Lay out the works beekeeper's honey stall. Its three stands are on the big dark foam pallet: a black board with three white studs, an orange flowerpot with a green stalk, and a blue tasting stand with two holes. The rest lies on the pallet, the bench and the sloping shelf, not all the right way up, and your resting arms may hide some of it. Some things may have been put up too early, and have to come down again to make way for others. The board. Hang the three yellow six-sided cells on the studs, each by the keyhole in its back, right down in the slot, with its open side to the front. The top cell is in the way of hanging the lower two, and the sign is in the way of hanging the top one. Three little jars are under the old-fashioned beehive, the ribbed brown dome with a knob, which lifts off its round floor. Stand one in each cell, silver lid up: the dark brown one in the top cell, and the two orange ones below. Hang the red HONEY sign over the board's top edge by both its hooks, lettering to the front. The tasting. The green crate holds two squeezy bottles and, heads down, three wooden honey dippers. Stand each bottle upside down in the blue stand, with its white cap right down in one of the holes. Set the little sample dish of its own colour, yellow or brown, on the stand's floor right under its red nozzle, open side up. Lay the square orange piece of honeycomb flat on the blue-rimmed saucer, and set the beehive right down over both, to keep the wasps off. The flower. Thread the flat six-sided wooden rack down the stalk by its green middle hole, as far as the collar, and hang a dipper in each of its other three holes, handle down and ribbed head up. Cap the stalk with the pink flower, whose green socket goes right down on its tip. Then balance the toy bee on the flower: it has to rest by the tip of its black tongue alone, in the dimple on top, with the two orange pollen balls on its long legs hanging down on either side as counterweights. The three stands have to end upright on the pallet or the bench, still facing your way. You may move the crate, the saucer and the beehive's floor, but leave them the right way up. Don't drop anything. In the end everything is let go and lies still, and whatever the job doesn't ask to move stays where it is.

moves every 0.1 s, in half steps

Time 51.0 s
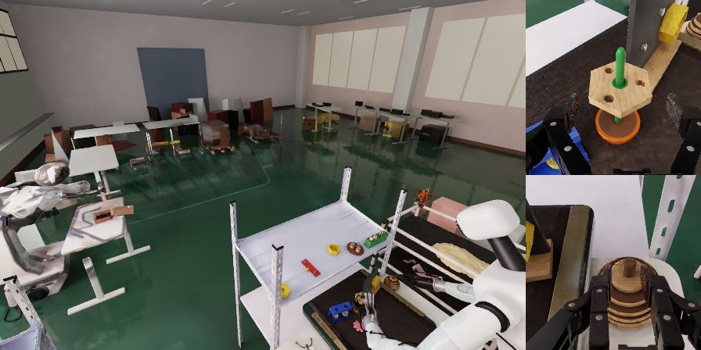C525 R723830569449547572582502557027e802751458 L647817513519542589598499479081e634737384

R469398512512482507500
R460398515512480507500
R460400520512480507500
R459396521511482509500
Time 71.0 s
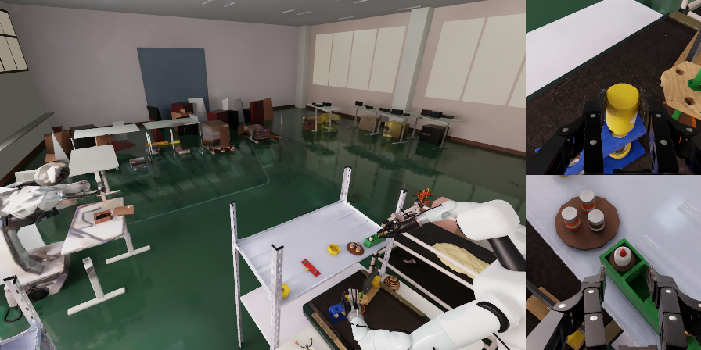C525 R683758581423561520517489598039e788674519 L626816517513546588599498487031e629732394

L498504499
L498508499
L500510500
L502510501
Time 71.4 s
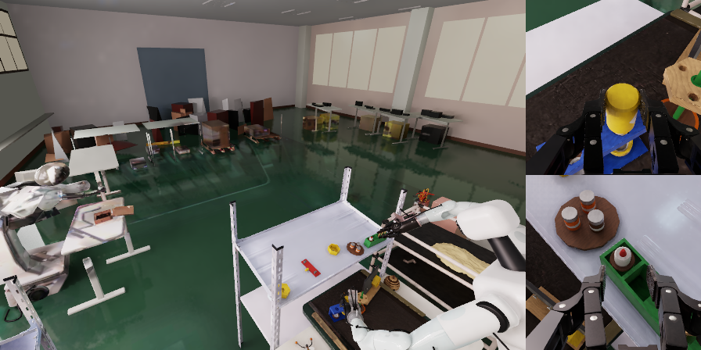C525 R683758581423561520517489598039e788674519 L625818516512546588599499487031e630733395

L503510502
L502512501
L502516501
L502516501
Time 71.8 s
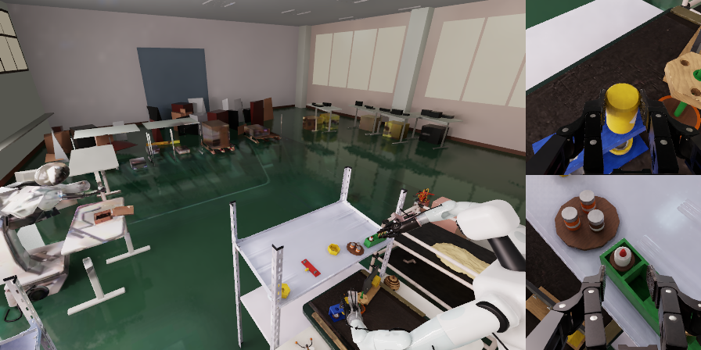C525 R683758581423561520517489598039e788674519 L625820516513546588599498487031e632735397

L502510501
L501504503
L501502503
hold
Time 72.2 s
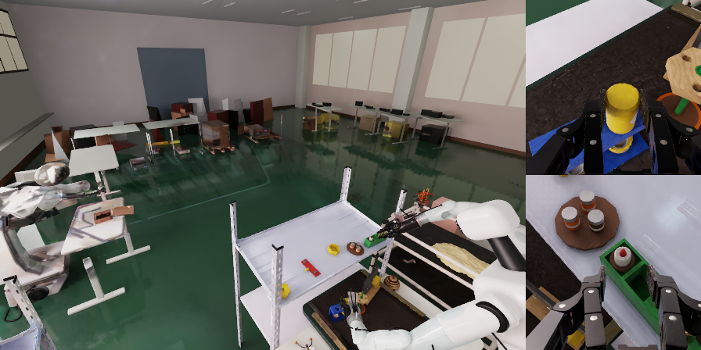C525 R683758581423561520517489598039e788675519 L626822516512546588599498487031e633736399

hold
hold
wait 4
R492506502 L500500500500500500515
R483514504 L500500500500500500515
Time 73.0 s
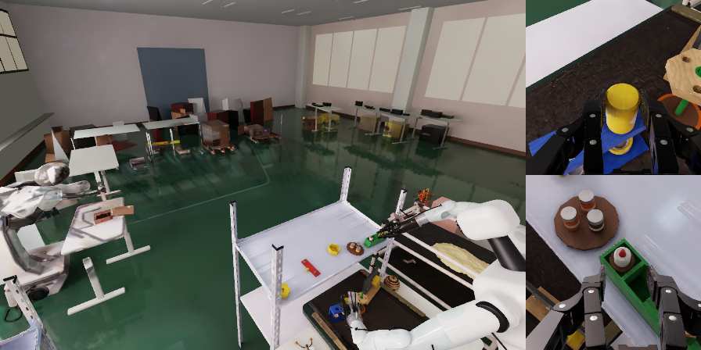C525 R682759581424561520517489598039e787675519 L626822517513546588599498487032e633736399

R471520505 L500500500500500500514
R465524507501502503500
R464524506 L497496489
R468526506 L495490478
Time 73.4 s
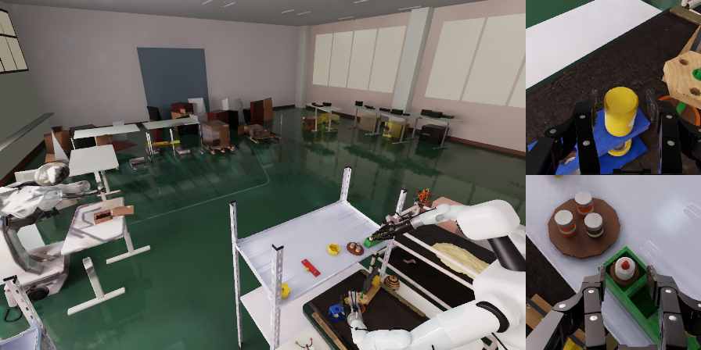C525 R676764583423561521518488598039e781680520 L626820516513545588599498486046e632735397

R477514507 L491482454
R484510499 L486478439498498499500
R494504501500500500462 L508466449491490469500
R496502500500500500462 L531458465485482441500
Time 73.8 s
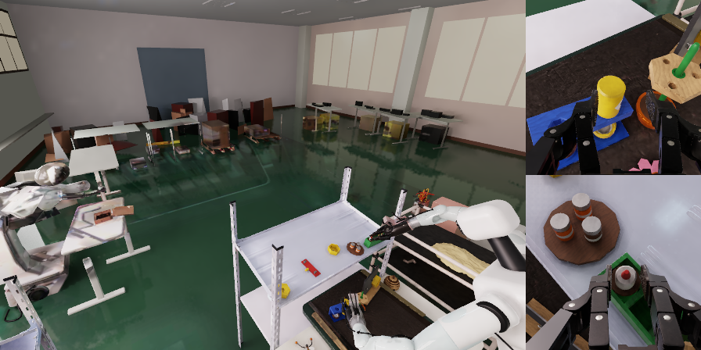C525 R673766583423561521518488598027e778682520 L627816509515546588599487490046e628731388

R500500500500500500473 L551448487484482431500
R500500500500500500482 L549444497483480428500
R502500501500500500482 L553444502482480427500
R502500501500500500482 L556442504479480428500
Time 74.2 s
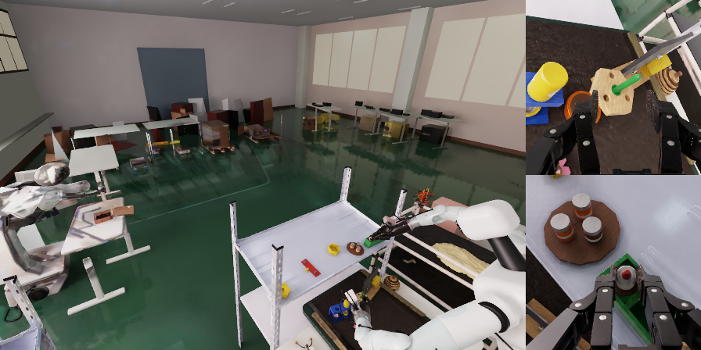C525 R673766583423561521517488598020e778682520 L638806508527546585578438509046e623722386

R500492500 L556442504474482428500
R501486498 L555440506473482429500
R500470500 L553440509472482431500
R502462501 L557440507471482430500
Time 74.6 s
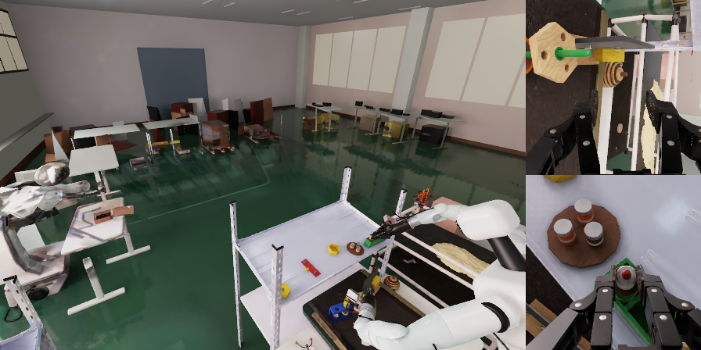C525 R673763583423561521517489598020e778680520 L650796508540545580531411534046e618715390

R503456499 L557442507467482432500
R504456498 L557440507464484433500
R504454498 L552444507465486438500
R506454499 L550446510468486445500
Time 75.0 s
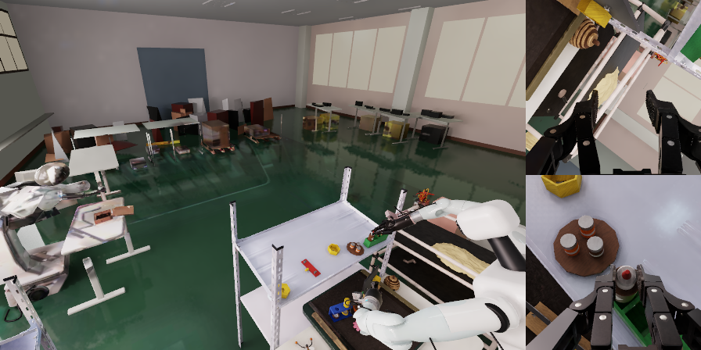C525 R673753582423561521517489598020e781673520 L663785509552543574476424561046e615707395

R507460497 L542460508478492460500
R507468493 L527472505484496473500
R522484495494510510490 L512488503491498488500
R538494503485522521490 L503494502
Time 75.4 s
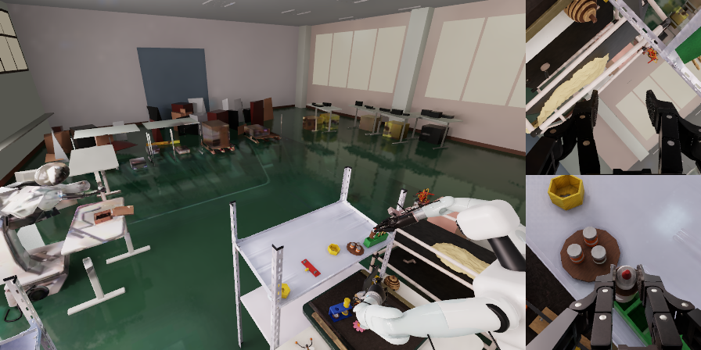C525 R676748581421558522522493597020e788670518 L668781510557541572463435566046e615704398

R561510493473536535490
R564514476467542545490
R551524475472532537490
R531522488481522526490
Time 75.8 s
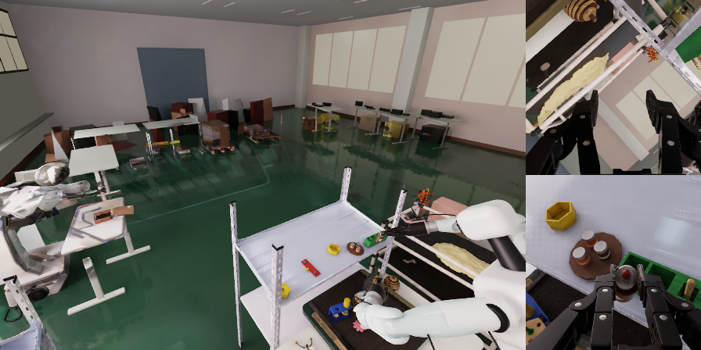C525 R685751577415543531541516590020e808682513 L668780510557541571463435566046e615704398

R513516487485516521490
R516522482486514519490
R517522484486514519490
R517524484483514520490
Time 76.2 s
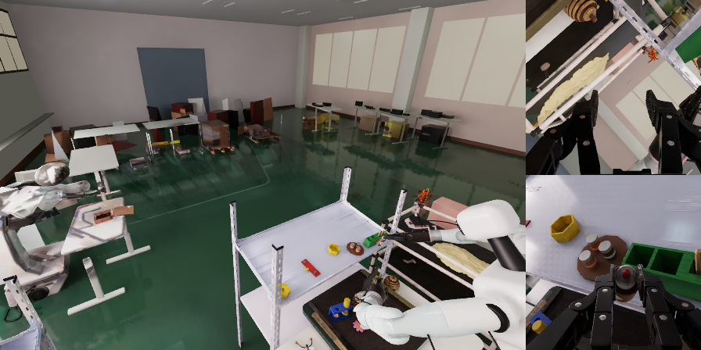C525 R687755573413533536546533582020e816696506 L668781510557541571463435566046e615704398

R512530477485514521490
R508538468484514523490
R506548459481512523490
R504544460482512524490
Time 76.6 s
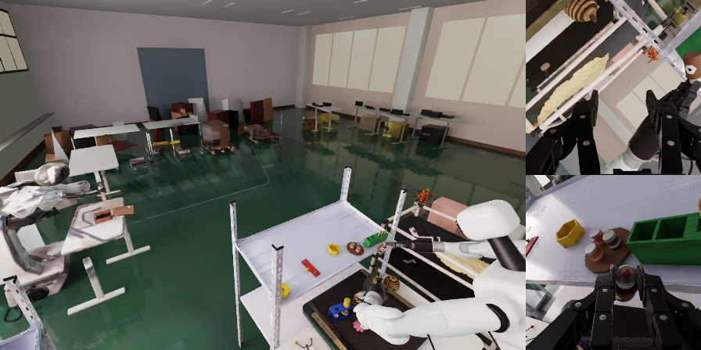C525 R689763567412523541547548574020e820712497 L668781510557541572463435566046e615704398

R499536457485510521490
R497532451486508519490
R494524449488506519490
R495526447487506518490
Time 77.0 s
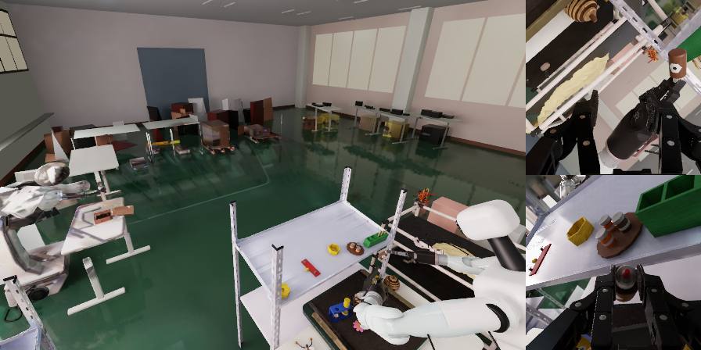C525 R688769557412516544544560567020e820726485 L668781510557541572463435566046e615704398

R491524424484508523490
R485522399482510529490e489580392
R478522380481508531490e481578382
R477516385482508529490
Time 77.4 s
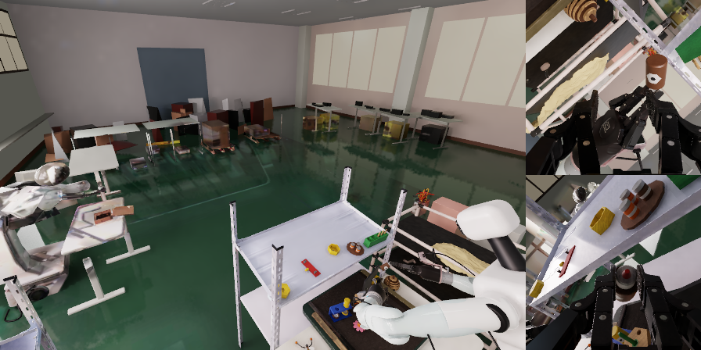C525 R685774537412505548535575556020e817740467 L668781510557541572463435566046e615704398

R479520397483506527490
R480528407484506525490
R486528432489504517490
R487518452493502512490
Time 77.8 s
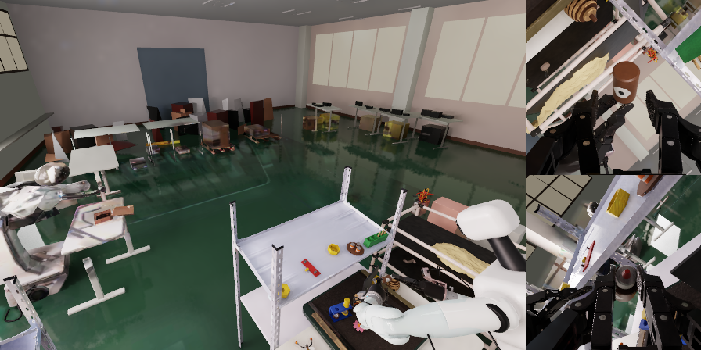C525 R682779520414497550525584548020e811748453 L668781510557541572463435566046e615704398

R494504482497500508490
R498500492
hold
hold
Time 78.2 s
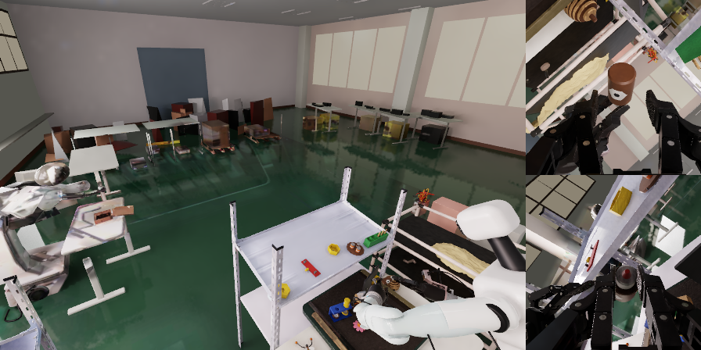C525 R682780519414496550523585547020e809749452 L668781510557541572463435566046e615704398

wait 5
L509504508
L517506515
L531506526501500503500
L538506533
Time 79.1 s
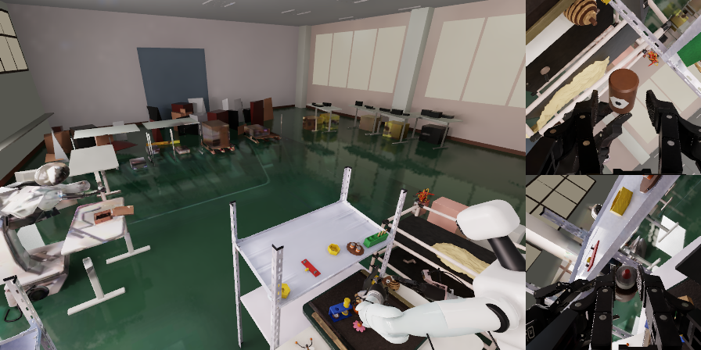C525 R682779519414496550523585547020e809749452 L669782512556542572463435566046e615705399

L538506533
L532512532
L524510522
L517508515
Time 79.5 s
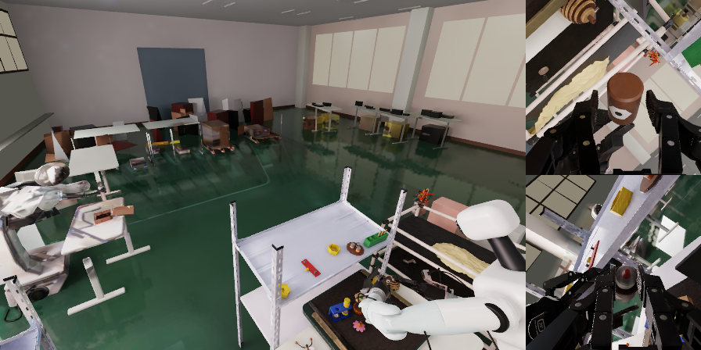C525 R682779519414496550523585547020e809749452 L675784518556542572463435566046e616707403

L509502508499500502460
L504500505499500502460
L503496502500502500466
L504498500501502498470
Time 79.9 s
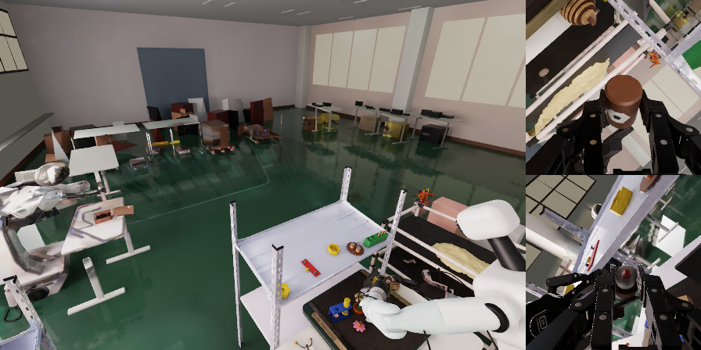C525 R682780519414496550523585547020e809749452 L675785519555542572463435567031e616707404

L504498500500502500470
L504500500500502500470
R500500500500502500515 L504498500
R498500499500500500515 L504500500
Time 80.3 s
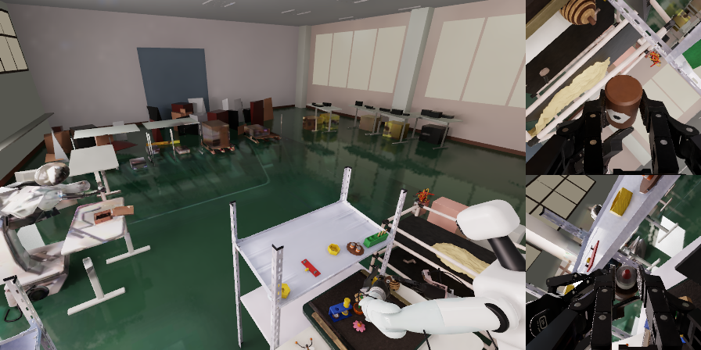C525 R682779519414495550523585547025e809749452 L676784519556542571464435567032e616707405

R498500499500500500513 L503500499
hold
R502504501
R502504501
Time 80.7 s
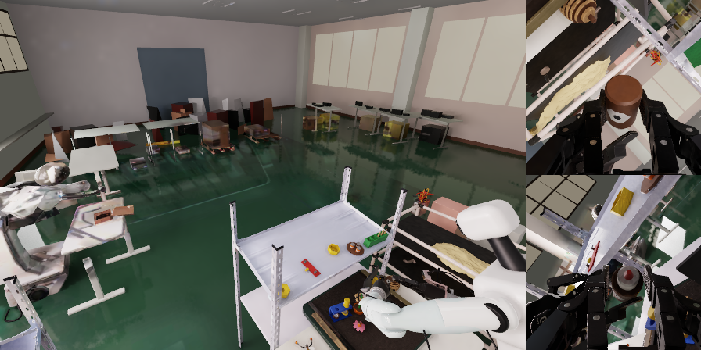C525 R682779519414495550523585547033e809749452 L676784519556542571464435567032e617707405

hold
R510500495
R522500488
R539500479
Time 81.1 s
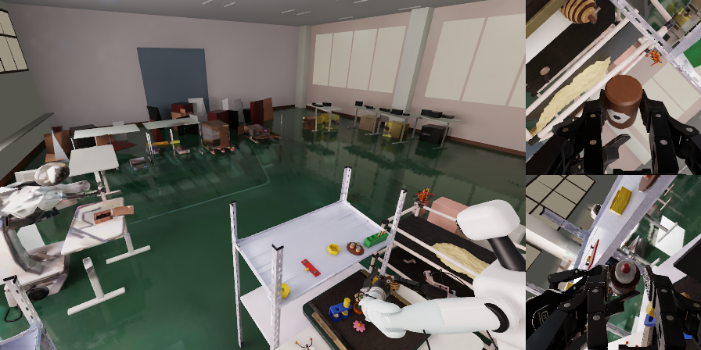C525 R684780517414496550523585547033e810749451 L676784519556542571464435567032e617707405

R551500475
R535496527509514496500
R516490581520526494500
R502480610525534494500 L480508497508500514490
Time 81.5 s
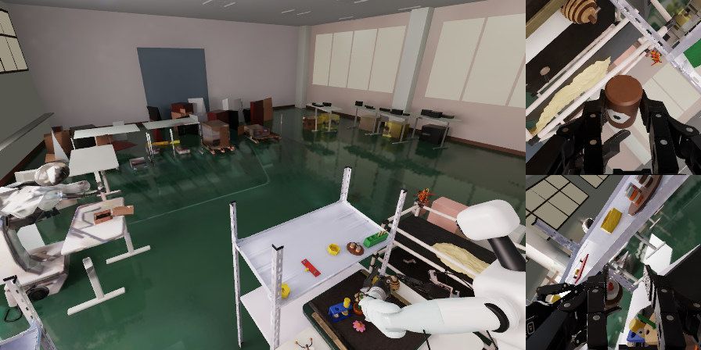C525 R690779525420493560532579552033e808750447 L676785519556542571466433566032e616707404

R499480615527536491500 L461516495515502528490
R498474614530538490500e406534503 L430526484523502543490
R502472614532540490500e391530517 L408530478527504555490
R506470589527532491500 L393536471526504561490
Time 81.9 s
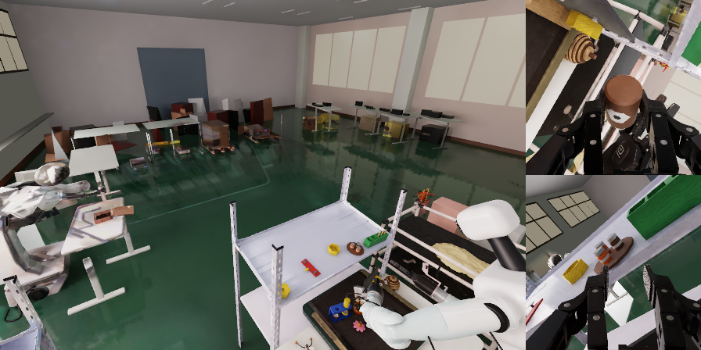C525 R690775548437484576553563557033e790756448 L662788517544546578495415553032e616709395

R509472562522524490500 L388534468523504561490
R514478553519522488500 L389532466520504562490
R511476554519522488500 L390532465518504563490
R525470574522526480500 L391534463515506563490
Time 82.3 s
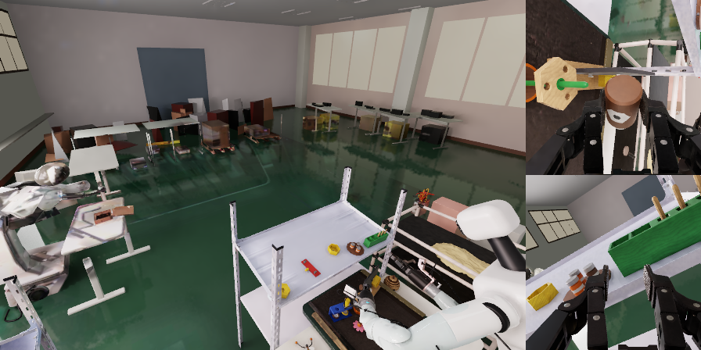C525 R693771560449478583569547555033e780756456 L640792512526548584539416537032e617712384

R540464595526534469500 L391540463513508567490
R548468605522532464500 L392548468508508571490
R547474607515528465500 L398554472506508574490
R545486601507522466500 L415560482503510575490
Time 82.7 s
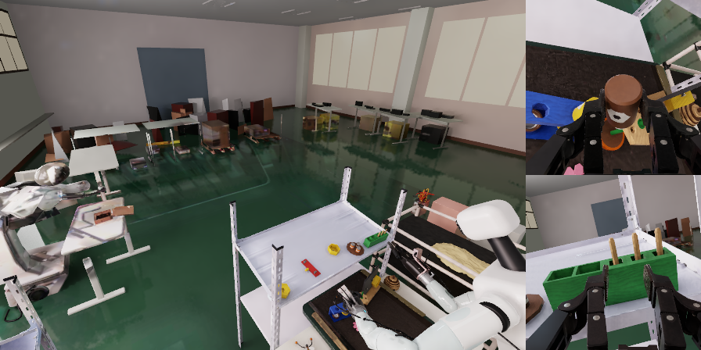C525 R702766581461478589588519543033e776754466 L618799508505550587581447526032e622717377

R539488593503518469500 L430572487500510573490
R530494568502512478500 L461578499495508565490
R521496546501508487500e510488530 L479578508495506558490
R510500522500502493500e510492522 L500560514496506540490
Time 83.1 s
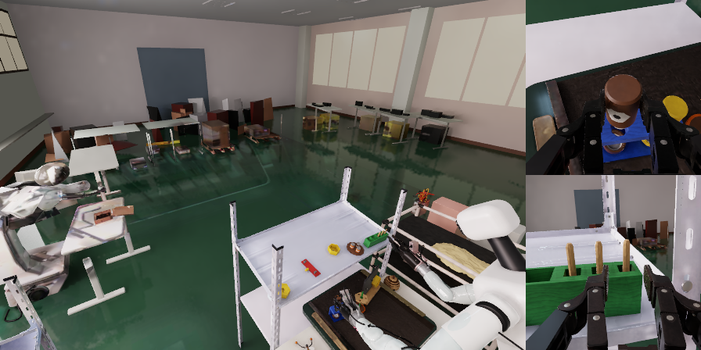C525 R707765593465482592593505536033e778752471 L608811509486549586598492520032e630730376

R505496508 L510548511495504523490
L507524507498502511490
L501504506
hold
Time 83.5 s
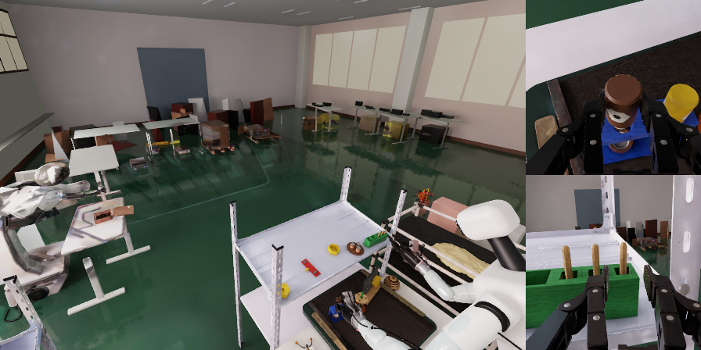C525 R707765593465482592593505536033e779752472 L609816510484549585598499519032e635736377

hold
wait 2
L501496506501498498490
L505494510504496498490
L506502509
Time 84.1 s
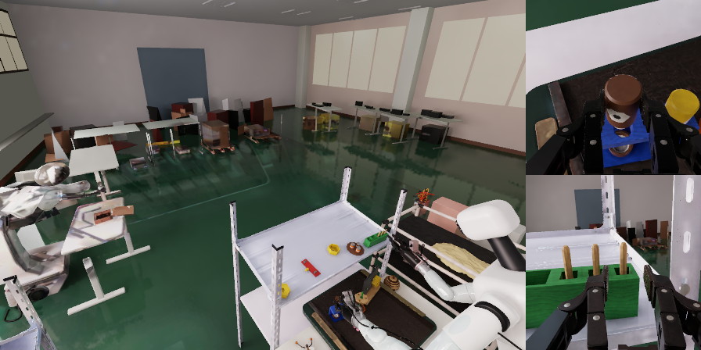C525 R707765593465482592593505536033e779752472 L609815511483549586598499520032e635737377

L508514503
L506516499
L502512501
L502512501
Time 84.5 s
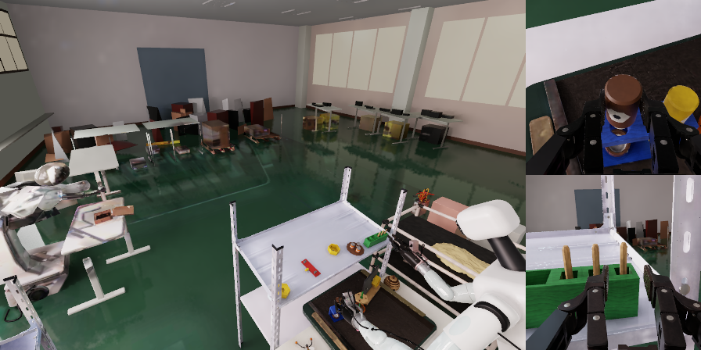C525 R707765593465482592593505536033e779752472 L610817511483548586598498521032e638739378

L500514500
L503514499
L502508501
hold
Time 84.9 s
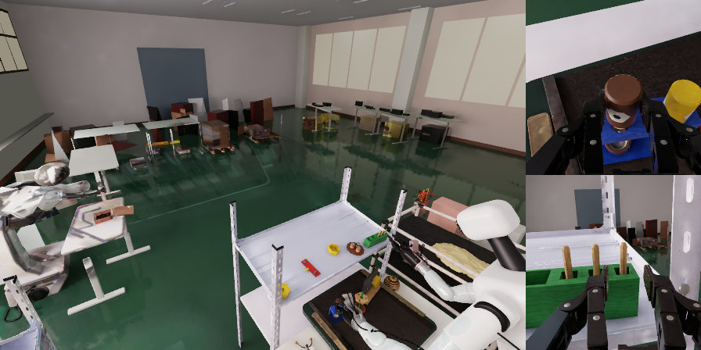C525 R707765593465482592593505536033e779752472 L610820511483548586598498521032e639741379

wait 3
L502500501
L502502501
L500506500
L500510500
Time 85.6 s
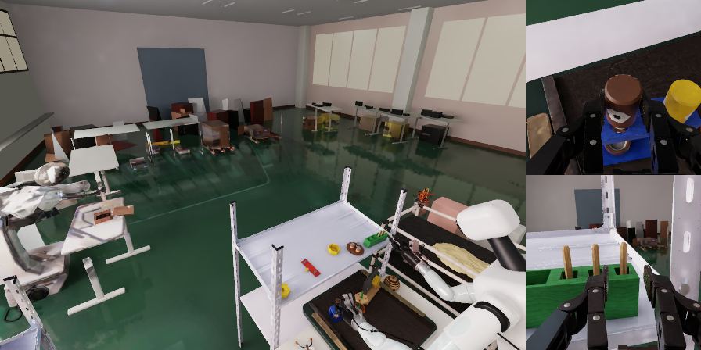C525 R707765593465482592593505536033e779752472 L610820511483548586598498521032e640741380

L500512500
L503512499
L501514498
L503516499
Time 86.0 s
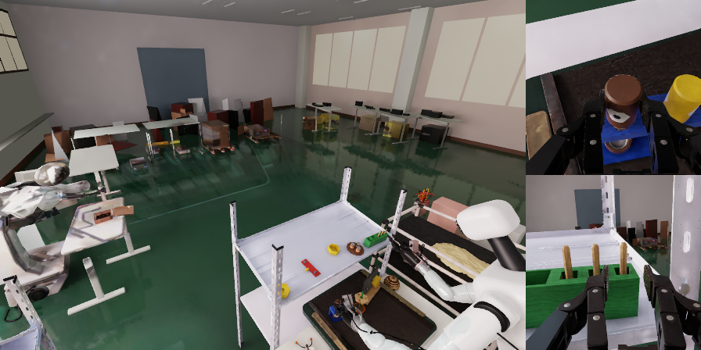C525 R707765593465482592593505536033e779752472 L610823511483548586598498521032e641742381

L503516499
L503512499
L500510500
L500506500
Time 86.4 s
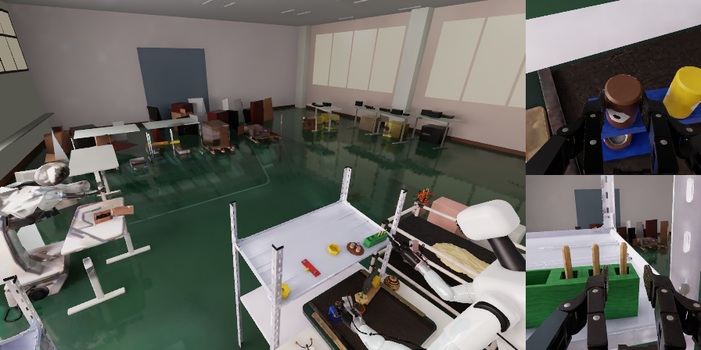C525 R707765593465482592593505536033e779752472 L610825511483548586598498521032e643744382

hold
hold
hold
R495498511 L500498500500500500515
R492494521500502500500 L500498500500500500515
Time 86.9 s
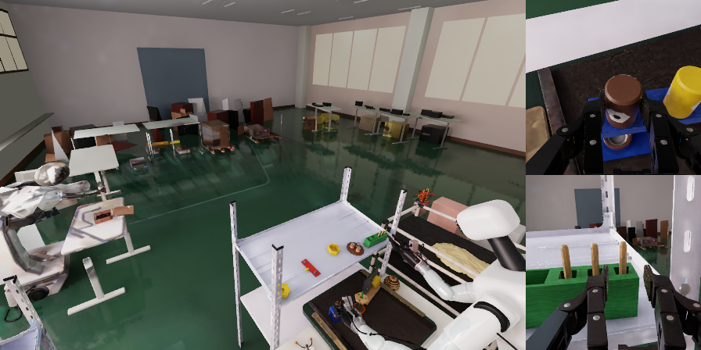C525 R707765595465483592593505536033e778751473 L610825511483548586598498521037e643744382

R487488532 L500500500500500500514
R485488535499504502500
R487490539 L500496488
R485492535 L504488479
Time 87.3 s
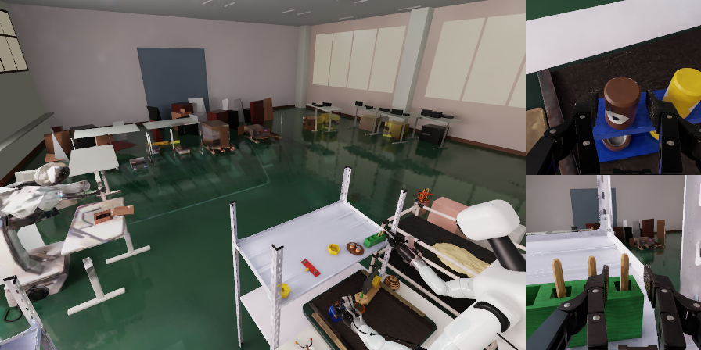C525 R704763602467483593594505534033e772750477 L611824511483548586598498520046e642743380

R490494527 L508480458
R490494515 L508474441
R492498505502500501467 L521474459495502492500
R494498501502500501467e494492513 L534476483491502485500
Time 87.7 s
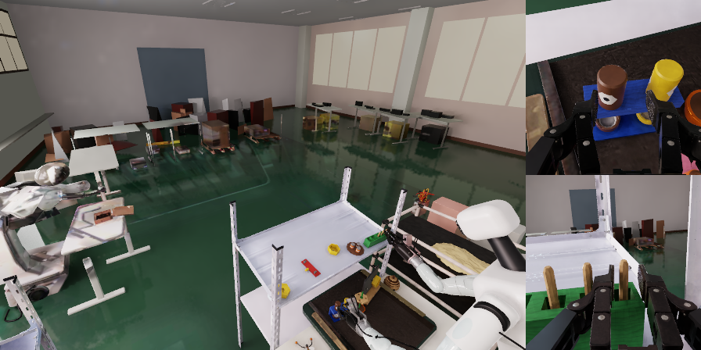C525 R703763605467483593594506534022e769748479 L614820504485549586598495521046e640739372

R496496500501500498478e503494511 L534464502491502488500
R501494503501500498494 L525452509493502489500
R502496501500500500494 L514464516493494477500
R502500501500500500493 L496468526494488468500
